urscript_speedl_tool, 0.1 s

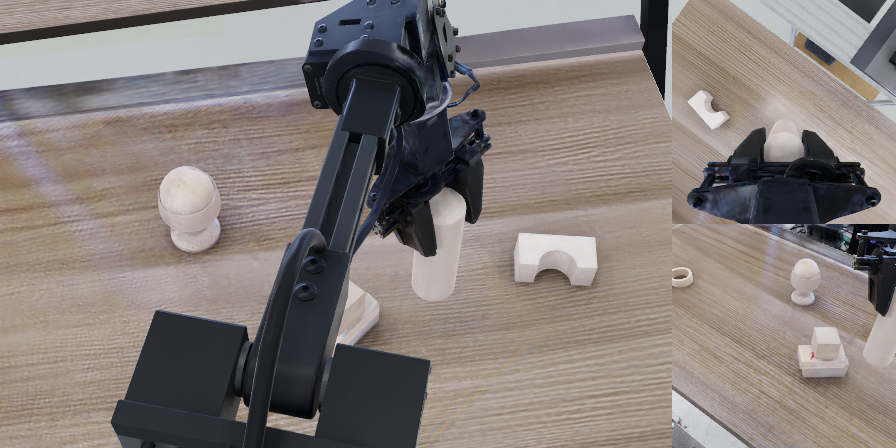R 64 543 361, 20 95 -22, -71 -1 -70, 30. Camera 722, 0 84 55, 100 0 0

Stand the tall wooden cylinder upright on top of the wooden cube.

speedl(in_tool([-0.061, 0.069, 0.000, -0.12, 0.04, 0.28]), a=5)
rq_move(159)
